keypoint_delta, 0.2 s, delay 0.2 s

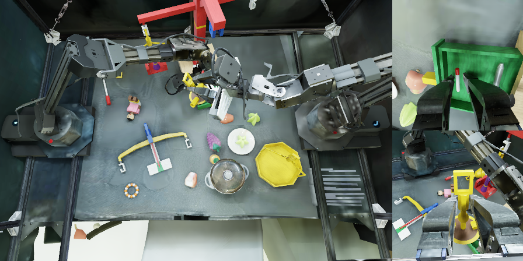R -12 535 289, -88 34 33, 32 -9 94, 15. L 45 801 379, 10 96 -27, -32 29 90, 11. Camera 828, 0 96 29, 100 0 0

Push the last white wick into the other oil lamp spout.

R500500500505499514495501486 L500503499499500495496502503
